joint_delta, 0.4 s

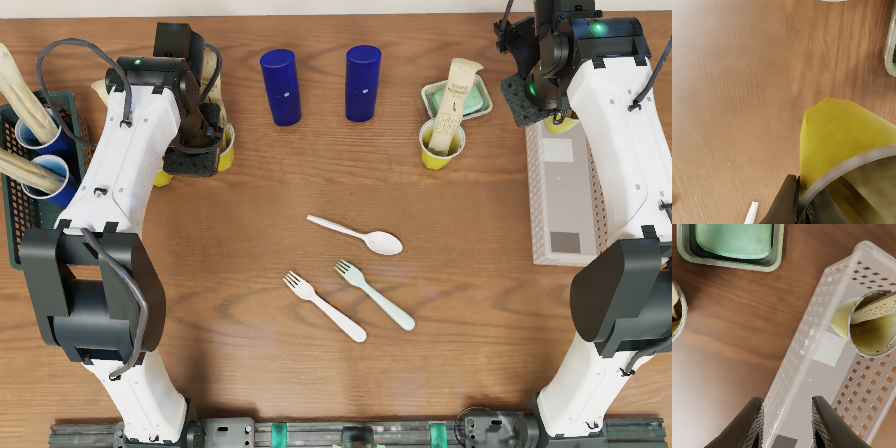R joints 4 115 110 -67 8 -22, 454 -254 199, 31 -13 -94, 35 -90 24, 25. L joints -5 114 98 -67 1 -89, 406 219 132, 10 -2 -99, 99 -9 10, 5. Camera 41 30 900, 32 0 -95, -2 -100 0

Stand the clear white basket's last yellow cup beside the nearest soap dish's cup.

R434521521548528795501 L550517453560525563495
